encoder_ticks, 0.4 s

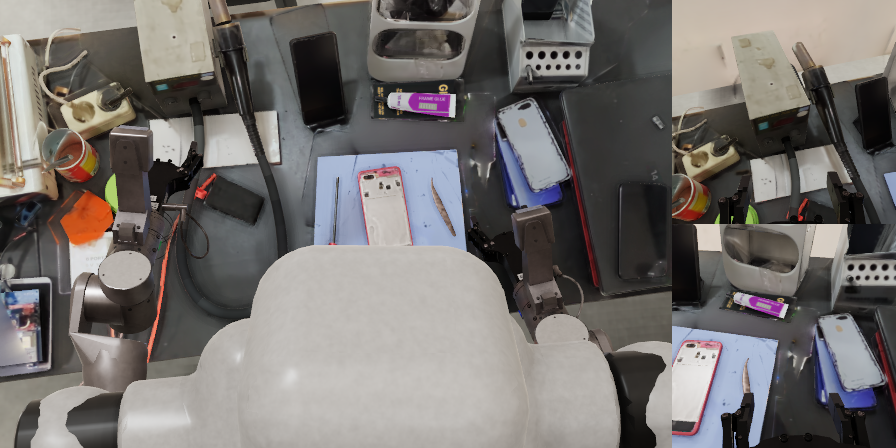R joints -48 12 -1 -104 4 -1 1, 259 -242 122, 80 11 -59, 14 -99 0, 70. L joints 35 15 3 -121 -9 29 1, 373 233 235, 82 -13 -55, -16 -99 -1, 70. Camera 31 24 1348, 19 -2 -98, -8 -100 0
1498,2188,2036,869,2093,2042,2056,70,2451,2220,2080,666,1944,2377,2054,70

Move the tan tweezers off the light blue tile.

1582,2195,1999,807,2070,2357,2058,70,2451,2220,2080,666,1944,2377,2054,70
